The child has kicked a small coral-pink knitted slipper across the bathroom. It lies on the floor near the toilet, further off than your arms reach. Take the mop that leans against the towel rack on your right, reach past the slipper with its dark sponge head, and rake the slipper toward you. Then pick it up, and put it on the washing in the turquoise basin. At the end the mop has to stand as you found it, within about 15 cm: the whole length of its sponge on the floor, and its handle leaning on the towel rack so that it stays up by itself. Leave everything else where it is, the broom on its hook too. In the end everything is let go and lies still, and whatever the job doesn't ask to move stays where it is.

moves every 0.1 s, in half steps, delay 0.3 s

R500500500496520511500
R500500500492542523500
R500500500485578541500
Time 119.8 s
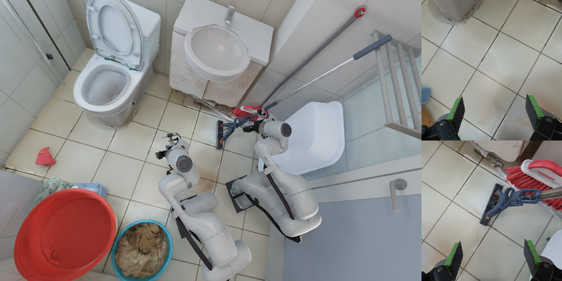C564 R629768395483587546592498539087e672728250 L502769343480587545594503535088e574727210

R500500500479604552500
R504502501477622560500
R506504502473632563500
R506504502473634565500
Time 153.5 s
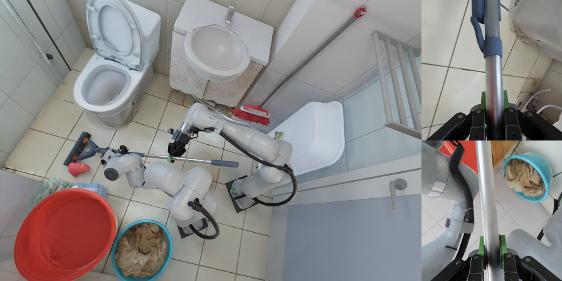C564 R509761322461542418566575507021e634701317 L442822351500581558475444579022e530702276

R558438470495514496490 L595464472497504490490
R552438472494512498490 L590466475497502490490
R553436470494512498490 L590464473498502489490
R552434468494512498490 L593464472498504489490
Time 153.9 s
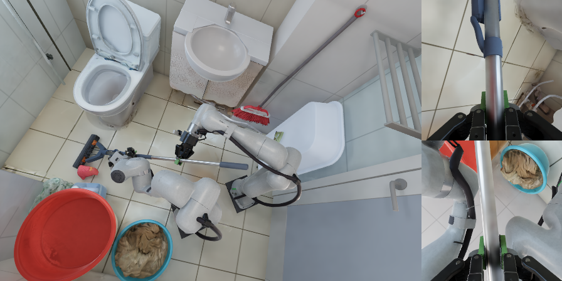C564 R519754318462544419570571505021e642700308 L455817347505582557475446580022e538700264

R537444473496512501490 L575470474497502490490
R535446474496512501490 L573472475497502490490
R535446474494512500490 L573472475497502490490
R531448477494510500490 L568472475497502490490
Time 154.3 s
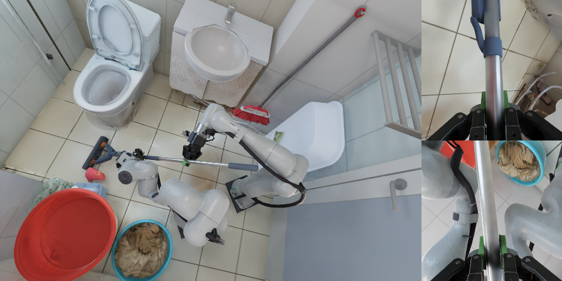C564 R528746315462545419574568503021e649700301 L467813345509582556474448581022e547700253

R528448480494510500490 L566474477495504490490
R519442481496510505490 L546458478498502493490
R510434484497508508490 L528444482
R505414485498508512490 L512414483500500500490
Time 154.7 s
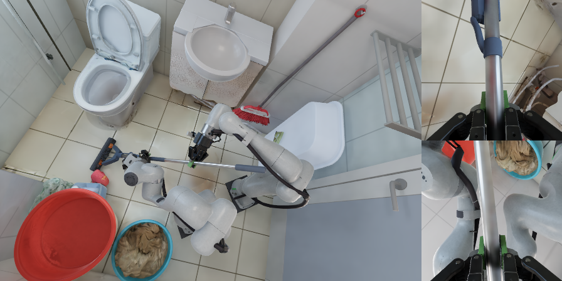C564 R535741313463546419576565502021e654700295 L477809343512582556473449582022e555702245

R505396487499506515490 L497384484500498506490
R507372486500504519490 L484346486502496511490
R510354483501502522490 L476318485505496515490
R505384485501502520490 L472350488506498513490
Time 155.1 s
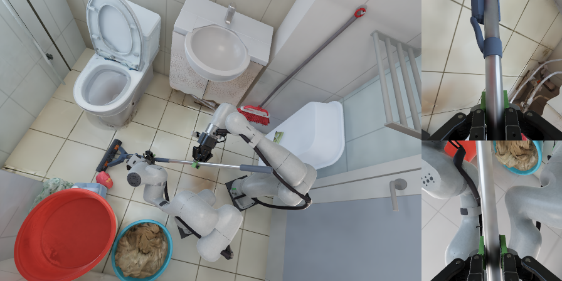C564 R538733311462546420577564500021e657701291 L483805341516582554472451583022e562705240

R507378486501502515490 L479346488505498510490
R507368486500502513490 L488346487502498507490
R511346493496502505490 L512342489496500499490
R515328499494502498490 L529338491496500492490
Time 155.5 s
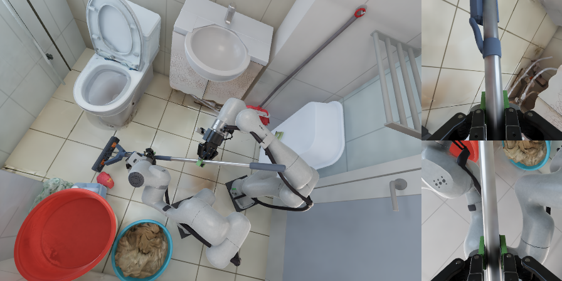C564 R541717309460545420574568501021e660702290 L484786339511582556473448581022e571710233

R513338505492500493490 L541360493494498487490
R507356509491498488490 L543384494493498485490
R499372515490496486490 L542406496492498482490
R491402514491496490490 L524428498493498485490
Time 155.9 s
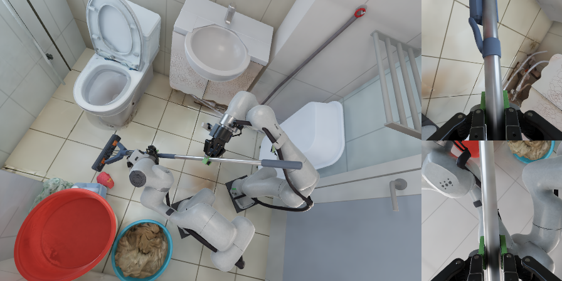C564 R545698307459546421575566499021e660702290 L489769337514582556473449582022e577714230

R485402514488498487490 L528430499492500482490
R481398510485500484490 L536428500492504480490
R481384506484502479490 L551422499492506476490
R484406503488500487490 L534428506496506482490
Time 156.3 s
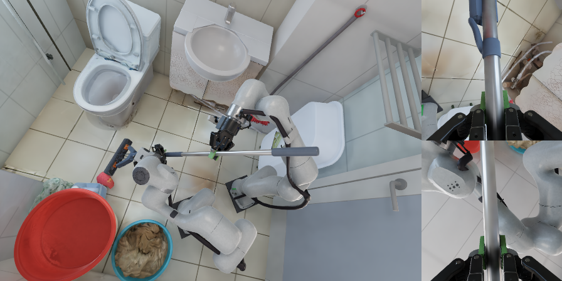C564 R548683309462548421581558496021e656700297 L500760335522583552468456584022e580716228

R476408502486502485490 L542434507494510476490
R468408501484504479490 L551438505491514471490
R469418497485504484490 L544444507493514472490
R456426504481508481490 L547452510491518467490
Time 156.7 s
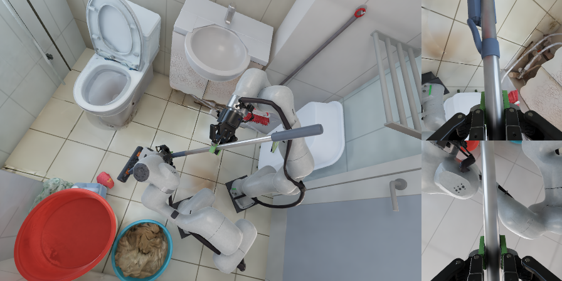C564 R546672311464547420588547488021e649699305 L509756332532583546465465587023e580716227

R447436511480510478490 L548460513490522462490
R440448519478514477490 L549470517487526459490
R435458528478516477490 L545478522485528459490
R437472535479514482490 L534484529486526461490
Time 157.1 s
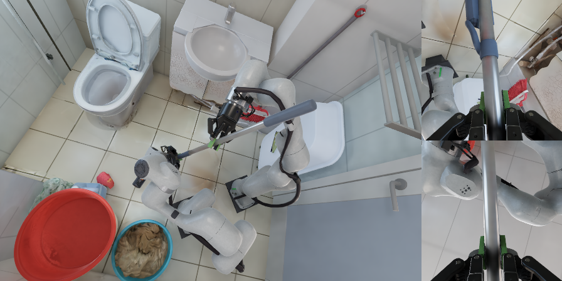C564 R543664313465547419592531478021e643700312 L520754328545581538467476591024e579716227

R441480534482514485490 L527486533487524464490
R454478522487508493490 L509482535492518474490
R462480516490506499490 L505482534495516477490
R467482509494506500490 L499482532497514480490
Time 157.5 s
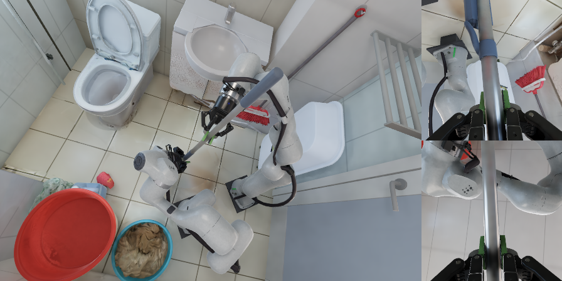C564 R536663318464545418593512466021e637701319 L531756327562574525474489596024e573713228

R470482506494506500490 L500482530497514480490
R475480499497504503490 L496480530498512482490
R477482500496502505490 L494482530500510483490
R479482499498502506490 L491482531499510485490
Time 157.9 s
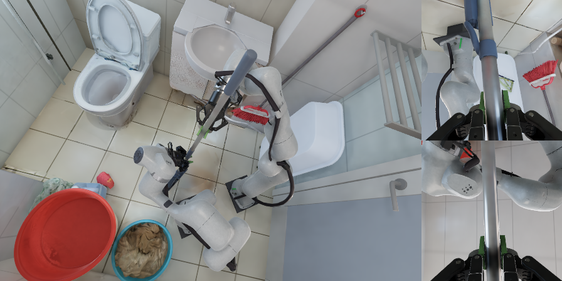C564 R532664323464544418592502461021e633702324 L535758328569570519478495598024e569711230

R478484501498502506490 L494484530500510483490
R480484501498502506490 L496484530500510483490
R480484501498502506490 L496484530500510483490
R480484501498502506490 L496486530500510483490
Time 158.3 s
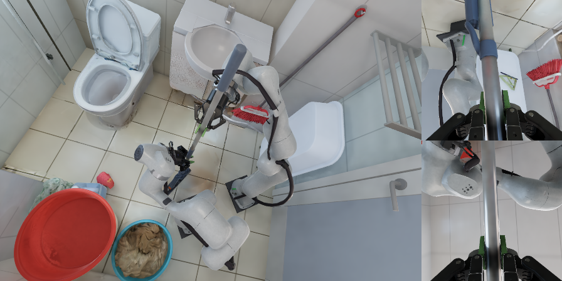C564 R530665325463543418591499458021e633703325 L537759328571568515481498598024e568710231

R484482498497500508490 L494484530502508484490
R487480495499500508490 L492482529501506485490
R487478493499498510490 L490480528503506486490
R490476492499498510490 L488478528503506486490
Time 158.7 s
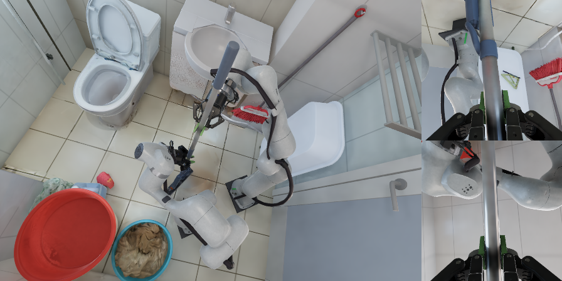C564 R529667327462543418590496456021e632703325 L538760328573567513483500599024e566709232

R490476492500498511490 L488478528503506486490
R490476492500498511490 L488478528503506486490
R490478492499498510490 L487480525502504488490
R489482494499498508490 L482484521499502491490
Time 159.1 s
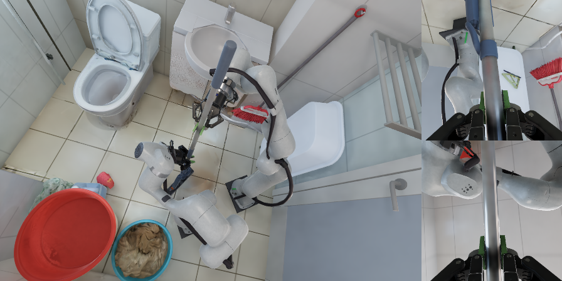C564 R528667327462543418590495456021e632703325 L538760329574566512484500599024e566708233

R493488495498498506490 L482490515496500494490
R499494497 L486498510493498495490
L489502507495498496490
R504500495 L495506502
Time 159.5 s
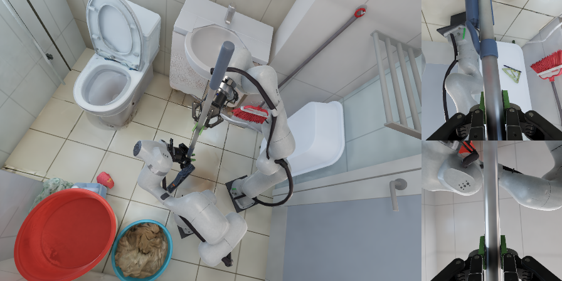C564 R527665326460543419590498456021e631703326 L538757331577563512486497599024e564707235

R506500494 L498506499
R506500494 L501504498
R509498493 L503504497
R508498494 L503504497
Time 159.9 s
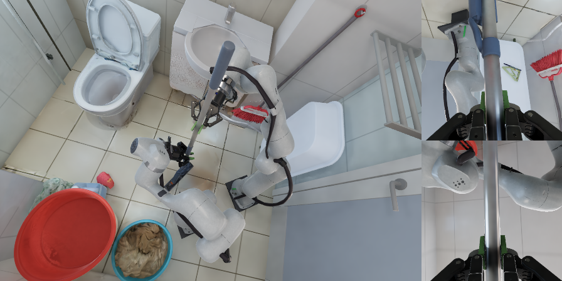C564 R526664327460541418590500456021e631704326 L536757332578562511487499599022e562705238

R508498494 L503504497
R508498494 L503504497
R508498494 L503504497
R506498496 L503504497
R505498498 L503504497
R505498498 L503504497
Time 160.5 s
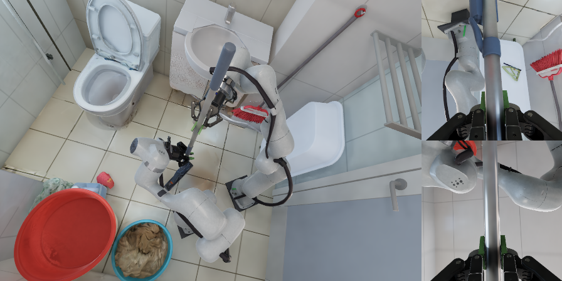C564 R526664327461541418590500457021e630704326 L536757332578561511487500599022e561705239

R503498499 L503504497
L503504497
L503504497
L503504497
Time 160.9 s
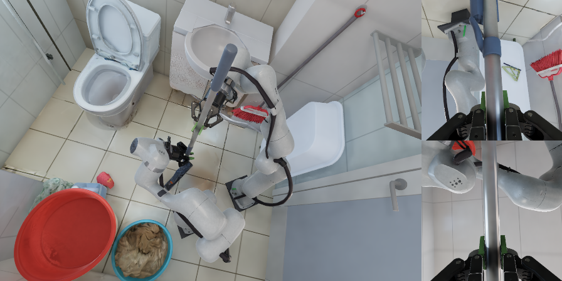C564 R527664326461541418590499457021e631704326 L536757332578561511486500599022e561705239

L501506498
L500506500
L497506501
L497506501
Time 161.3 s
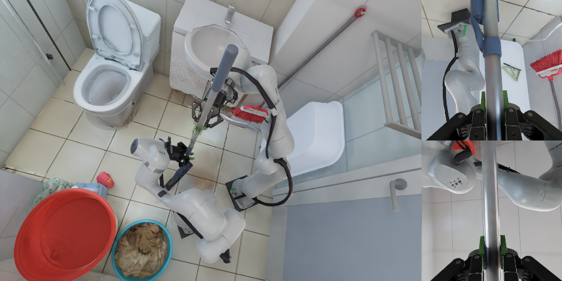C564 R527664326462542418591499458021e631704326 L537757332578561511486500599022e562705238

L497506501
L497506501
L497504501499500502540
L495504502499500502540
L495502502499500502540
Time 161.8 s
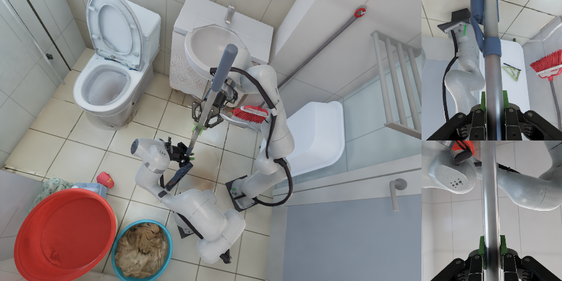C564 R527664326462542418590499457021e631704326 L537757332578561511486500599022e562706238

R501496498 L495504502499500502540
R505490498501504504490 L481494500498502499540
R511486500502506505490 L465486498496502499532
R518488509502512505490 L442470496496502499519
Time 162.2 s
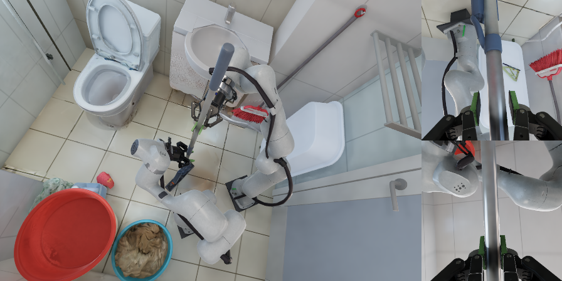C564 R527666327462542418590497457021e631704326 L537756331578562512485499599050e563706237

R522490516501518504490 L427458491494504498507
R518492515501516504490 L433468491491506497500
R522494516500520506490 L417488494487512500500
R524496517500522506490 L403506497484516503500
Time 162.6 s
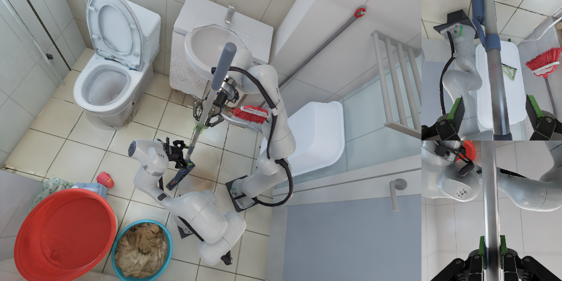C564 R528665328459542419589497454021e633703325 L534752331577562516483495598088e563706237

R523496519502522507490 L396516501483518505500
R529496525502526507490 L394538505483524507500
R534498529504528508490 L395558507483526507500
R535498534504532508490 L401572509480530508500
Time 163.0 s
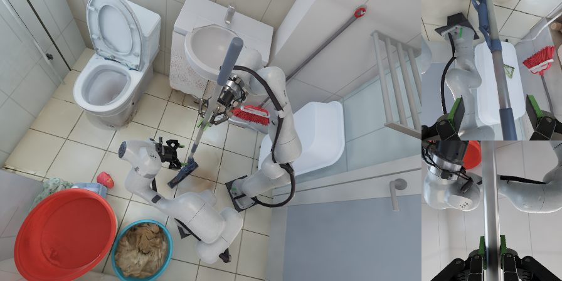C564 R532664332452542423584496445021e639701319 L524746329575564517483493598088e559705239

R540498536504534508490 L407580511480530508500
R542498536504536508490 L409586512480530510500
R544498537504536506490 L411588513481530510500
R544496537502536505490 L411590513483530513500
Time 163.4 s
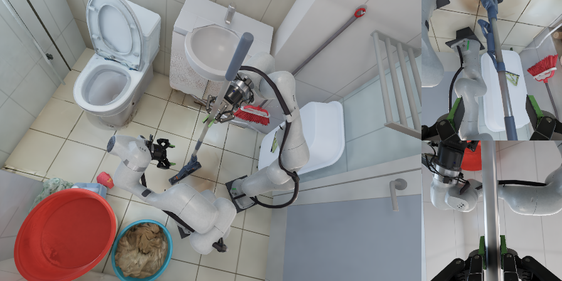C564 R537664337441541431575497434021e646700311 L512751329572568511490494599088e552701248

R544496537502536505490 L409592512485530514500
R542492538502536505490 L409592512485528514500
R542490538501536504490 L409594512483528513500
R542488538501538504490 L409594512483528513500
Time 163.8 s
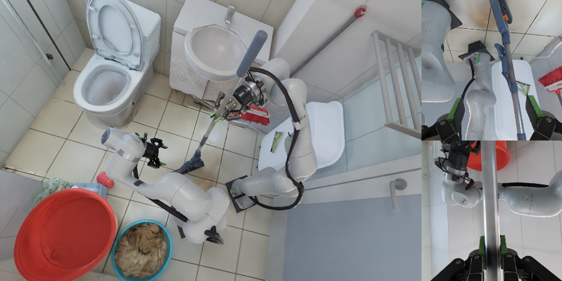C564 R544665343429541443562498421021e652700302 L501761330569573501501497600088e545700258

R542488538501538504490 L411594511483530513500
R543488539501538504490 L411596511483530513500
R545486540502536505490 L411596511483530513500
R545486540502536505490 L412596509483530513500
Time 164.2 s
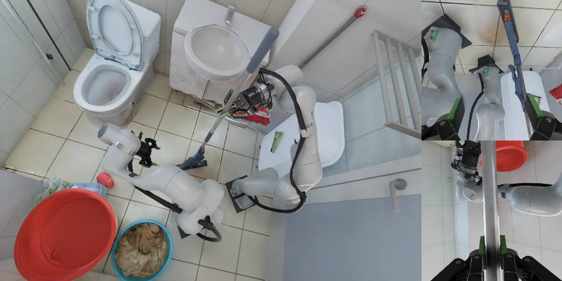C564 R551665350419541457546499411021e657701293 L490771331562578493511500599088e539700265

R547484542502536505490 L410596508483530513500
R546484544503538503490 L411596506483530513500
R546482544503538503490 L413596507483528513500
R546482544503538503490 L413596505481528512500
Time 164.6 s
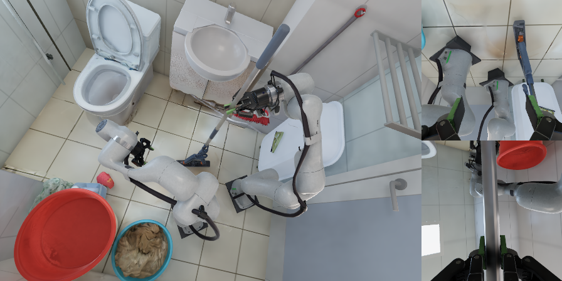C564 R558665357412540473529499404021e660704284 L479782332555582486521503598088e534701273

R548480545503536503490 L413598505481530512500
R547480547503536503490 L413598505481530512500
R549478547502536505490 L413598505481530512500
R550478550502538505490 L413598505481530512500
